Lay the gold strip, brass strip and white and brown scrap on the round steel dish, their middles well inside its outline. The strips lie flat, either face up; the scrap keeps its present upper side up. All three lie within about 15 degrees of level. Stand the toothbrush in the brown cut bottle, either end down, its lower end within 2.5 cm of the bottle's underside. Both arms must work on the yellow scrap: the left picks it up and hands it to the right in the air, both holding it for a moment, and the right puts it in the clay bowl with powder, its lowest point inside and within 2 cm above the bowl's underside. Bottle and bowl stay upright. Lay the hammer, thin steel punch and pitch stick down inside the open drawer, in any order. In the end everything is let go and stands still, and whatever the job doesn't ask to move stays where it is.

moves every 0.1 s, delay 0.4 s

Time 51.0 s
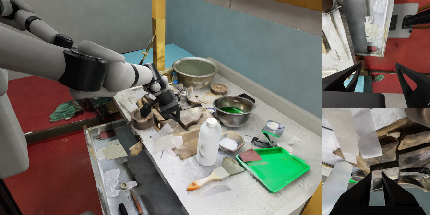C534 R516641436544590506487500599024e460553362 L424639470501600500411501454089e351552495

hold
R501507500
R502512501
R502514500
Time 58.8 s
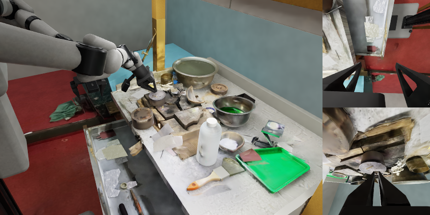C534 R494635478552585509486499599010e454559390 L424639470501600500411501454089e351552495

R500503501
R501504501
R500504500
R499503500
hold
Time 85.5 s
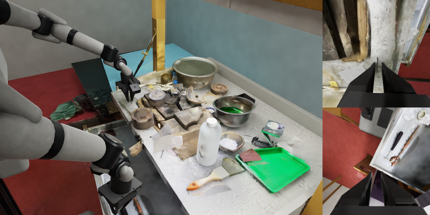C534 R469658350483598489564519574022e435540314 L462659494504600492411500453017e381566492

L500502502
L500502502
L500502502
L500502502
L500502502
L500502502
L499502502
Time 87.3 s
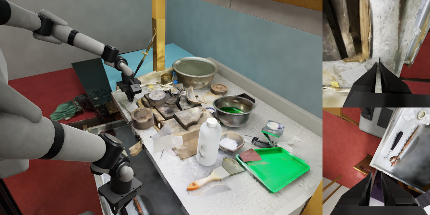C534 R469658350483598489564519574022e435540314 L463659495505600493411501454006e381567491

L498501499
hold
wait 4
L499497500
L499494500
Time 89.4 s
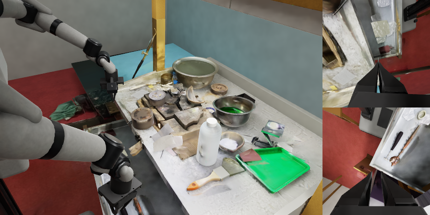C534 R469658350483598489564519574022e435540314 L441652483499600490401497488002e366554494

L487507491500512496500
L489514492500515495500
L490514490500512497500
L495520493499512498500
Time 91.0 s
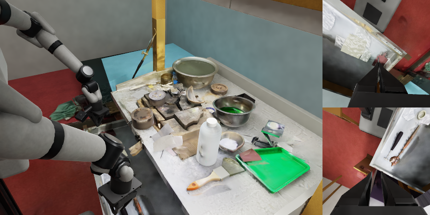C534 R469658350483598489564519574022e435540314 L423684477494600494417498556002e369569493

L510511495498501497500
L511511498499501497500
L510513499
L509510496498500498500
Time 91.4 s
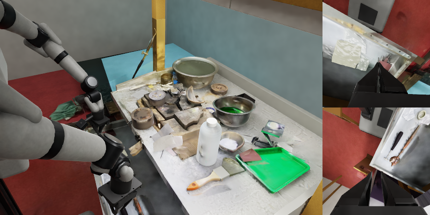C534 R469658350483598489564519574022e435540314 L423697476492600495424497565002e374578491

L510507498498499497500
L511502499498500497500
L510501499
L510501499499500497500
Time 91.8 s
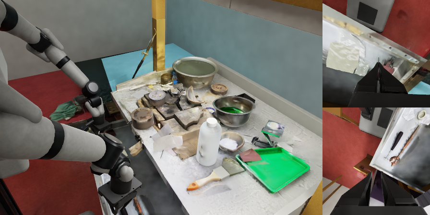C534 R469658350483598489564519574022e435540314 L423702476492600495425497566002e376582489

L510502499499500497500
L509503499
L510502500499499497500
L511501499499499497500
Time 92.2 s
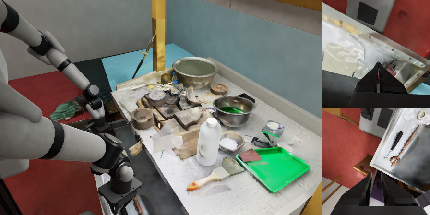C534 R469658350483598489564519574022e435540314 L423705476492600494425498566002e377585488

L511499500
L510497500499500497500
L510496501499500497500
L510496501
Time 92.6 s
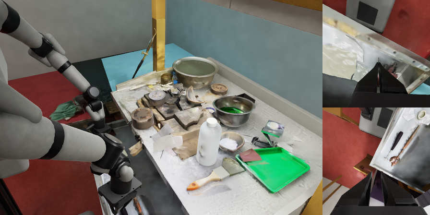C534 R469658350483598489564519574022e435540314 L423708476492600494425498566002e377587488

L510496501
L510496501
L507497500
L504498500
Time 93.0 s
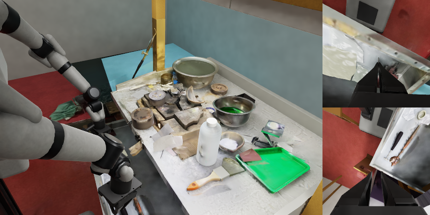C534 R469658350483598489564519574022e435540314 L423708476492600495425498567002e378587487

L503499500
L502499500
hold
hold
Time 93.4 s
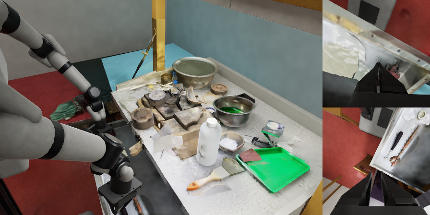C534 R469658350483598489564519574022e435540314 L425708476494600494425500566002e378587487

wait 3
L500500500500499500524
L500500500500500500524
L500500500500500500515
hold
hold
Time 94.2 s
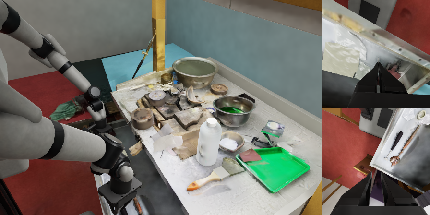C534 R469658350483598489564519574022e435540314 L425707476494600494425500566010e378587487

hold
hold
L500497500
L500493500
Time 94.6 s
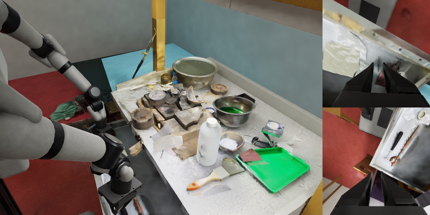C534 R469658350483598489564519574022e435540314 L426707476495600494425500566024e378587487

L500487500
L498484500
L496475501502500500500
L496466502503501499500
L498453504504502498500
L498445508506503497500
L498442508506503497500
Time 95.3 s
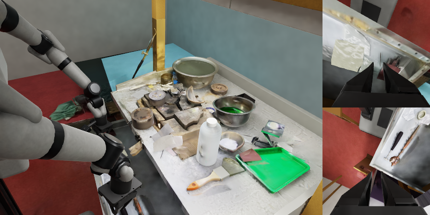C534 R469658350483598489564519574022e435540314 L427700475496600494426501567024e375580490

L498443508506502497500
L497443508505502497500
L496443508505503497500
L501445514506503497500
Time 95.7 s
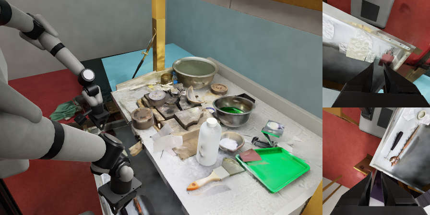C534 R469658350483598489564519574022e435540314 L427682475500600499429501571024e370567493

L505447516505503498500
L517457526505503497500
L528465534505503496500
L528481534505502497500
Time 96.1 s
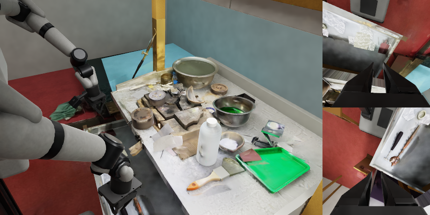C534 R469658350483598489564519574022e435540314 L428659478507600506433500574024e361551493

L524492526503502498500
L523498522502503498500
L514501515
L514501515502502500500
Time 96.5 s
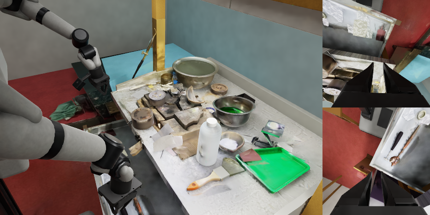C534 R469658350483598489564519574022e435540314 L435642489512598513436498577024e358543492

L519501520502503499500
L526498526503502497500
L514500515
L514502513501502500500
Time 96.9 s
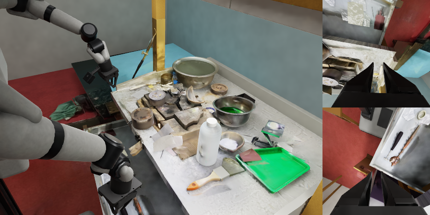C534 R469658350483598489564519574022e435540314 L444640498515598516438497578024e364544492

L519501519502503499500
L525499527503502498500
L515501514
L514508513501502499500
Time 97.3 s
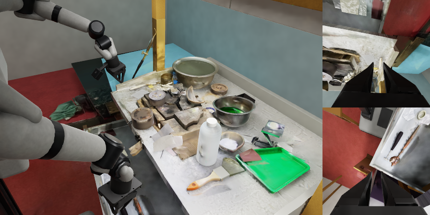C534 R469658350483598489564519574022e435540314 L452638507518597519440496580024e370547492

L517511516502503499500
L517511520502502499500
L513510513501502499500
L508508504
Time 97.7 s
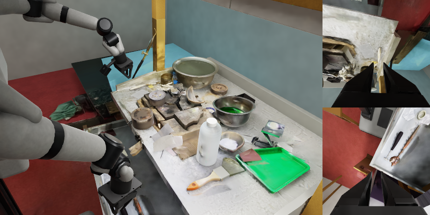C534 R469658350483598489564519574022e435540314 L460637516522595522442495581024e376550492

L503511501
L501514502
L500515503
L499514502
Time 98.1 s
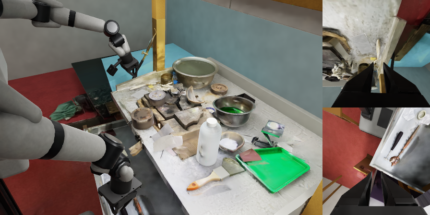C534 R469658350483598489564519574022e435540314 L466639523525594524444494582024e383555490

L500510501500501500500
L500508501
L500508501
L501508502
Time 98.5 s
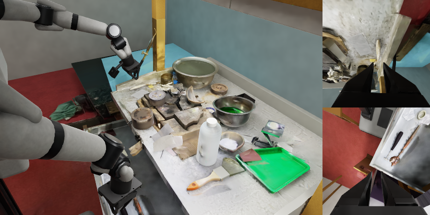C534 R469658350483598489564519574022e435540314 L467643524525594524444494583024e385557490

L501508502
L501507501
L500505500
L500503500
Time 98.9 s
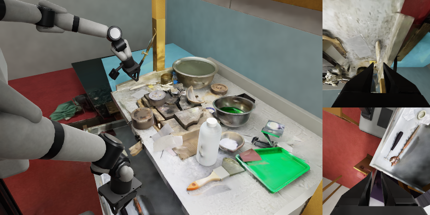C534 R469658350483598489564519574022e435540314 L468646525525594524445493583024e386559489

L500502501
L499502501
L499503500
L499503500
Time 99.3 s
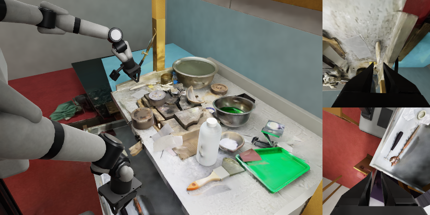C534 R469658350483598489564519574022e435540314 L468647525525594524445494583024e387560489

L499502500
hold
hold
hold
L500508500
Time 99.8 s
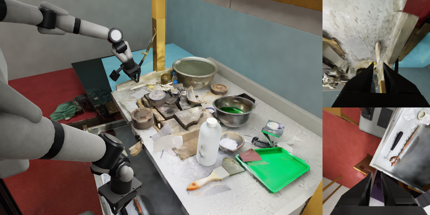C534 R469658350483598489564519574022e435540314 L468647525525594524445494583024e387560489

L500515501
L500518499
L501510498
L502506498
L502506500
L501507501
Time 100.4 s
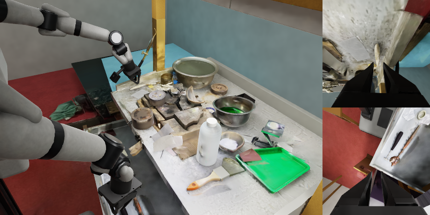C534 R469658350483598489564519574022e435540314 L468652526525594524445493583024e388562489

L499508499
L500506499
L501503500
L501503500
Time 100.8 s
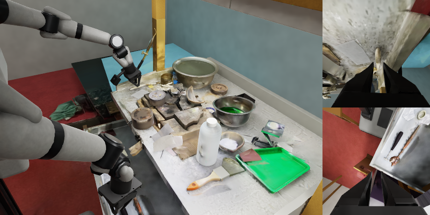C534 R469658350483598489564519574022e435540314 L468654526525594524445493583024e389564488

L501505500
L501505500
L500503499
hold
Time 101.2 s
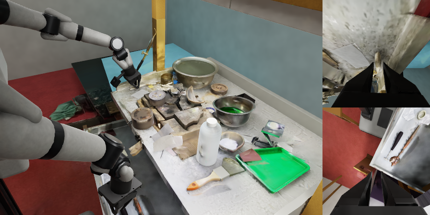C534 R469658350483598489564519574022e435540314 L468656526525594524445493583024e390566488

hold
hold
L501499499500499500492
L501499500500499500492
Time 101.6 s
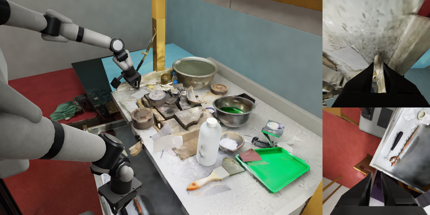C534 R469658350483598489564519574022e435540314 L468658526525594524445493583024e390567488

L500500500500499500487
L501500500500500500489
L500500500500500500490
L500500499500500500494
L499500500500500500494
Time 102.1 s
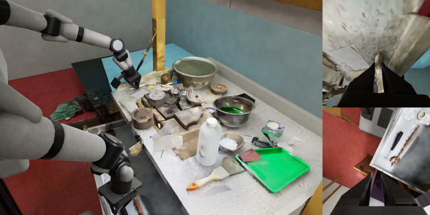C534 R469658350483598489564519574022e435540314 L468658526525594524444493583015e390567488

L500500500500500500494
hold
hold
hold
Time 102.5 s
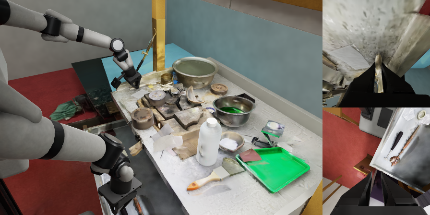C534 R469658350483598489564519574022e435540314 L468658526525594524444493583015e390567488

L500497500
L500493500
L501486500
L500480502
L501468503
L501459502
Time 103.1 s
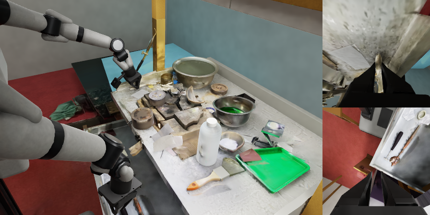C534 R469658350483598489564519574022e435540314 L469657525525594524444494583015e390566488

L503462502495494498490
L503471501490488497490
L501480500487486497490
L500481501487486497490
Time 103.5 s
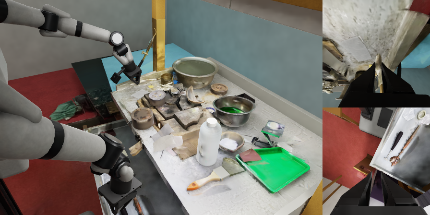C534 R469658350483598489564519574022e435540314 L469648525525594523444494583015e389562488

L503479500487486496490
L504478499487486496490
L504479499486486496490
L504480499486486497490
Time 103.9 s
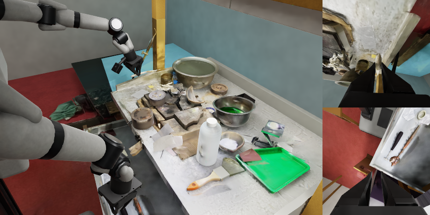C534 R469658350483598489564519574022e435540314 L471637524527596511430511571015e388556489

L505480497487486497490
L507480495487487496490
L507480497487486496490
L505483499487485497490
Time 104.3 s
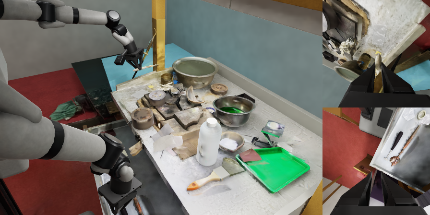C534 R469658350483598489564519574022e435540314 L473629523531595500420526554015e388555489

L504483499487485497490
L505483497487486496490
L506482497488487496490
L507482497488487497490
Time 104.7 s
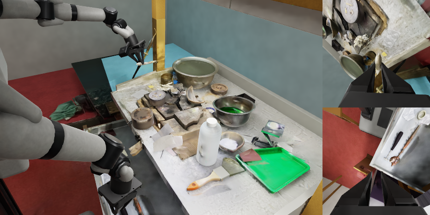C534 R469658350483598489564519574022e435540314 L477621520538592487414540530015e387553489

L509483495487486497490
L511483494487486496490
L511485495487487496490
L513485496487487496490
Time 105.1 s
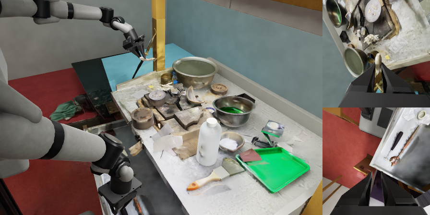C534 R469658350483598489564519574022e435540314 L480614519548585478413549500015e383551490

L515487496487486496490
L517488495486486495490
L517490495486487495490
L518492497487486496490
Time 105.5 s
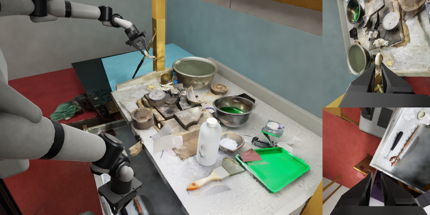C534 R469658350483598489564519574022e435540314 L484608517556578473417551476015e380550491

L520495497487486496490
L521494496486486495490
L523496494486487494490
L522499495486486495490
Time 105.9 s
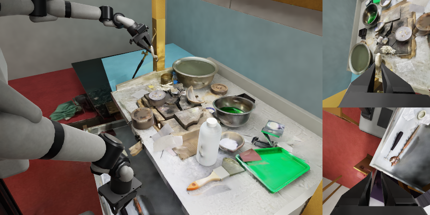C534 R469658350483598489564519574022e435540314 L490604516566569471427547450015e380550491

L521501496486486496490
L519501496488488496490
L514500496492492496490
L509505498495495498490
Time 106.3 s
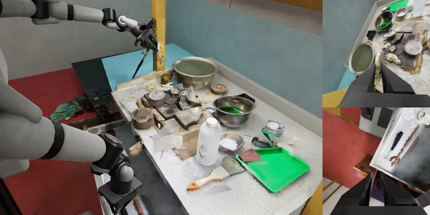C534 R469658350483598489564519574022e435540314 L498602515576559473443540428015e382552491

L507507499497497499490
L507506499497497499490
L505505502498497499490
L504504503498497499490
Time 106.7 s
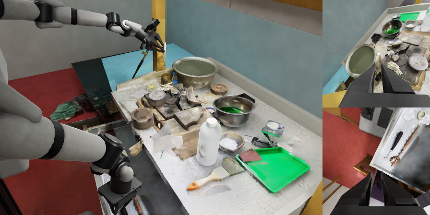C534 R469658350483598489564519574022e435540314 L504603514582552476456530416015e385556490

L504504502498497499490
L504504501498497498490
L504504502499497499490
L502503502
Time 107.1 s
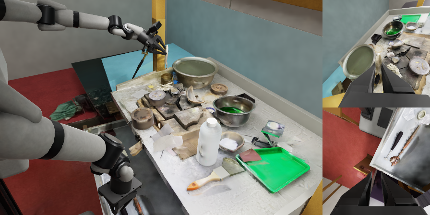C534 R469658350483598489564519574022e435540314 L506605513583550476458528413015e387558490

L502499502
L501498502
L501498502
L501499502
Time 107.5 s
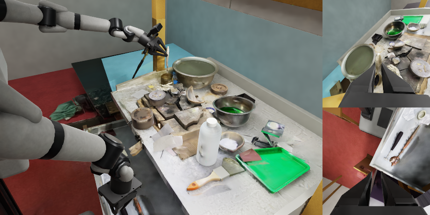C534 R469658350483598489564519574022e435540314 L507607513584550477460526412015e387559490

L501499503
L501499501
hold
hold
hold
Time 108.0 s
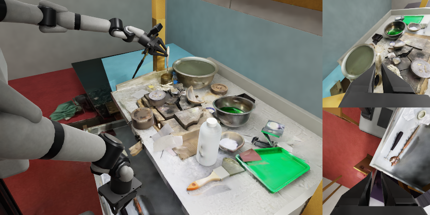C534 R469658350483598489564519574022e435540314 L508607513584549478461526412015e387559489

L500509502
L500518504
L499527506
L499529505
L500525503
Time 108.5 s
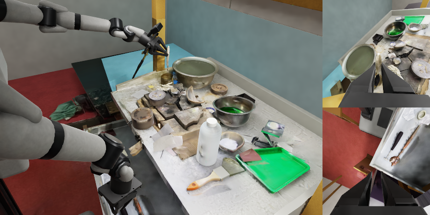C534 R469658350483598489564519574022e435540314 L508607513584549478462526411015e388560489

L501515500
L501511499
L500510500
L500510501
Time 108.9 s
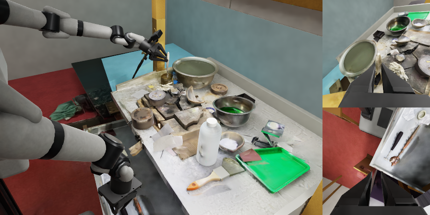C534 R469658350483598489564519574022e435540314 L508617517585549480463526411015e391565488

L499512500
L499509499
L500505498
L500504499
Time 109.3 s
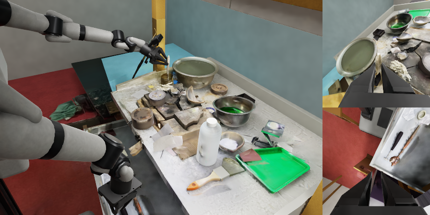C534 R469658350483598489564519574022e435540314 L508621518585549479463526411015e393568487

L500505500
L499507500
L499507499
L499504498
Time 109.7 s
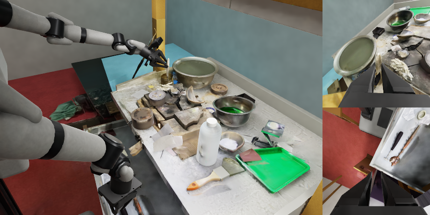C534 R469658350483598489564519574022e435540314 L508623518585549479463526411015e394569486

L500501498
hold
hold
hold
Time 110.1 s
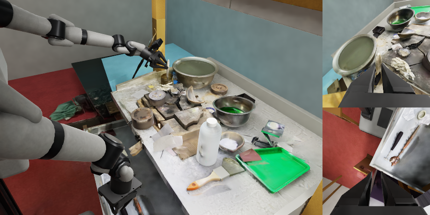C534 R469658350483598489564519574022e435540314 L508626519585549479463526411015e395571486

hold
hold
L500500500500501500538
L500500500500501500538
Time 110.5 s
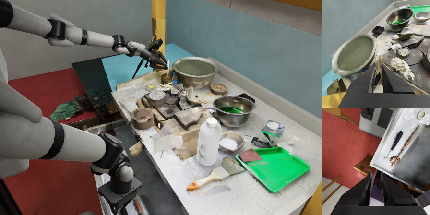C534 R469658350483598489564519574022e435540314 L508626518585549479462526411015e395571485

L500500500500500500529
L500501499500500500509
hold
hold
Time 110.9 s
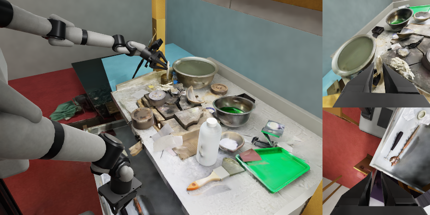C534 R469658350483598489564519574022e435540314 L508625519585549478462527411042e395571485

hold
hold
hold
L497499501
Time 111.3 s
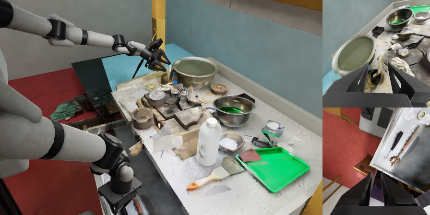C534 R469658350483598489564519574022e435540314 L508625519584549478462526411050e395571486

L494497502
L490494503
L486491506
L482491506504502501500
L481489505508505501500
L484489504512508502500
L487491502515510503500
